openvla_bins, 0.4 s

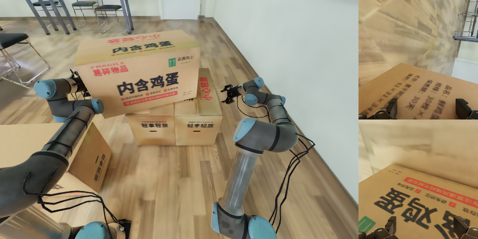R 351 -186 1174, -57 18 80, 1 98 -22, 88. L -530 -229 880, 11 -34 94, -18 -93 -31, 87. Camera 973, 0 -68 -73

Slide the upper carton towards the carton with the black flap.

128 128 128 128 128 128 255 140 117 137 128 132 132 254
